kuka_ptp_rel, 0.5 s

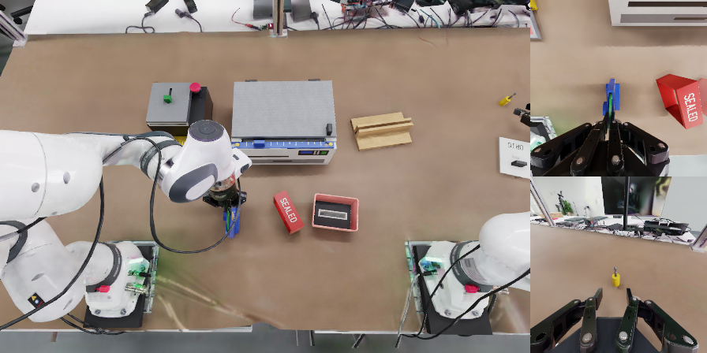R joints -28 41 -24 -111 96 115 -142, 538 -904 51, 77 32 -55, 38 -93 -1, 49. L joints -45 -3 -14 -149 -21 138 -43, 161 167 120, -25 2 -97, -3 -100 -1, 4. Camera -14 35 938, 32 2 -95, 0 -100 -2

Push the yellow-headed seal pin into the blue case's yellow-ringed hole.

R: PTP_REL {A1 -3.31, A2 2.84, A3 1.60, A4 0.62, A5 4.76, A6 -6.31, A7 -5.11}
R: GRIP(49.8)
L: PTP_REL {A1 0.12, A2 -1.18, A3 0.08, A4 0.34, A5 0.37, A6 -1.14, A7 -0.33}
L: GRIP(0.0)
